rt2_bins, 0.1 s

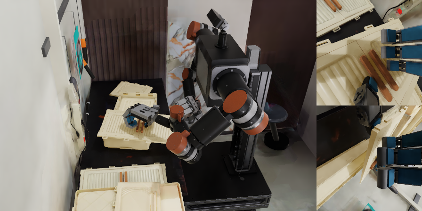R 225 8 141, 84 6 -54, -51 -26 -82, 0, tips -98 -70 133, -89 -96 125, -49 -85 86, -25 -100 81. L 441 40 151, 17 2 -98, 96 -20 17, 21, tips -99 65 136, -100 116 135, -60 109 119, -32 119 108. Camera 501 1559 1322, -9 -82 -56, -99 11 0

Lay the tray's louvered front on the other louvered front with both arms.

0 129 130 128 127 128 131 255 128 128 128 128 128 128 128 128 128 128 128 128 129 133 128 126 128 130 221 128 128 128 128 128 128 128 128 128 128 128 128
